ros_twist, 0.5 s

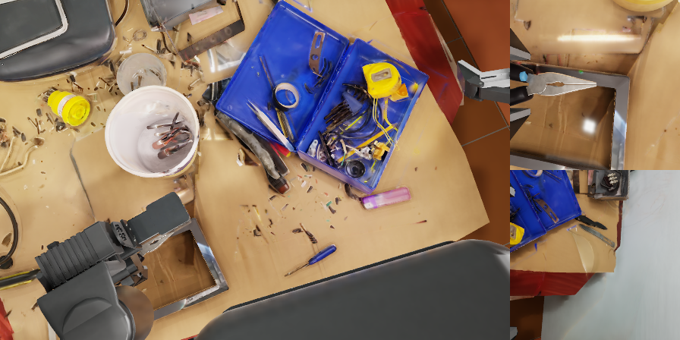R 359 -342 249, 78 19 -60, 24 -97 0, 107. L 228 226 63, -1 -2 -100, -96 -26 2, 49. Camera 170 34 881, 17 -5 -98, -27 -96 0

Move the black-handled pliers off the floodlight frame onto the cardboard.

right_twist: {linear: {x: 0.000, y: 0.000, z: 0.000}, angular: {x: 0.00, y: 0.00, z: 0.00}}
right_gripper: {position: 0.107}
left_twist: {linear: {x: 0.097, y: 0.061, z: 0.002}, angular: {x: 0.02, y: -0.01, z: -0.06}}
left_gripper: {position: 0.005}
